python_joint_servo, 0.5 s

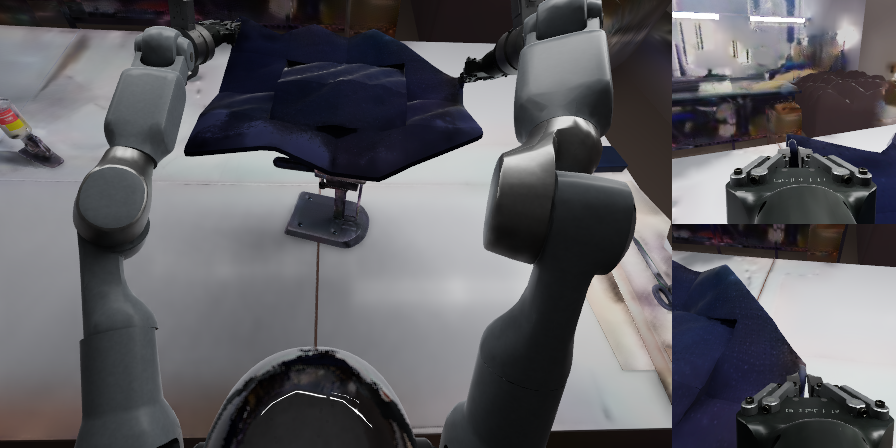R joints -101 -90 7 55 164 -41 -40, 736 -328 513, 69 9 -72, 14 -99 0, 10. L joints 140 74 -91 -17 -112 23 18, 953 201 516, 93 -30 -23, -31 -95 0, 10. Camera 2 -4 972, 58 -5 -81, -2 -100 4
right.servo_j([-1.762, -1.563, 0.122, 0.952, 2.856, -0.721, -0.701])
right.gripper.move(0.010)
left.servo_j([2.443, 1.285, -1.593, -0.292, -1.963, 0.406, 0.317])
left.gripper.move(0.010)

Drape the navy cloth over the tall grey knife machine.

right.servo_j([-1.763, -1.563, 0.124, 0.952, 2.856, -0.724, -0.699])
right.gripper.move(0.000)
left.servo_j([2.445, 1.286, -1.592, -0.291, -1.961, 0.406, 0.321])
left.gripper.move(0.000)
